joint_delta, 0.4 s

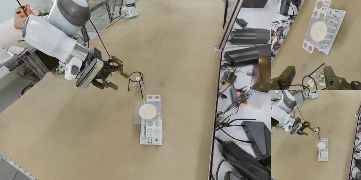R joints -6 3 -23 -128 55 138 -21, 573 -202 226, 53 33 -79, -55 -57 -61, 57. Camera 841 -532 641, -35 56 -75, 90 41 -12

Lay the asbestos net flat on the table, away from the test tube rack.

R469575496519680493412495
